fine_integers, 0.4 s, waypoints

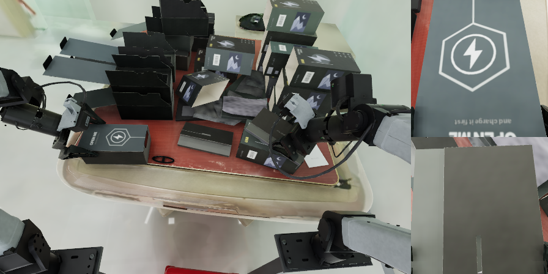R 267 -258 116, 52 39 -76, 71 -70 13, 95. L 307 255 76, 10 -74 -67, -98 5 -20, 98. Camera -77 0 555, 61 -8 -79, -7 -100 4
26690,-25755,11551,-25662,-11443,-10149,9538,30658,25503,7647,16580,-18975,9343,9820

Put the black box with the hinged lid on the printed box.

28470,-17171,13647,-24837,-12261,-9006,9222,31659,25245,6497,16906,-17894,7845,9820
